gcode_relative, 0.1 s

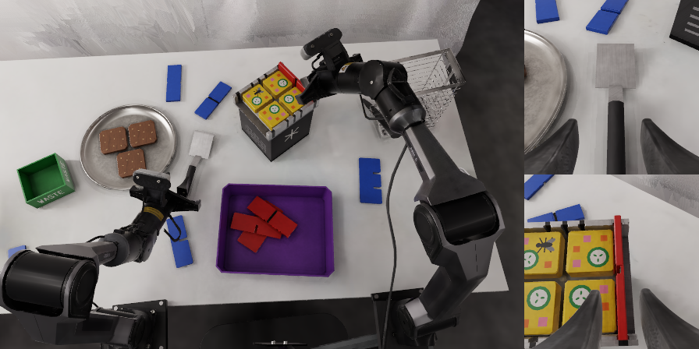R 495 -111 239, 56 42 -71, 60 -80 0, 26. L 328 215 84, 81 -22 -54, -26 -97 0, 44. Camera -2 0 906, 38 1 -93, -4 -100 -2

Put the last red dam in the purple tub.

T1 G91 G1 X7.2 Y4.5 Z-9.7 A-0.1 B-0.2 C0.1 S26.4
T2 G91 G1 X0.0 Y0.0 Z0.0 A0.0 B0.0 C0.0 S44.4
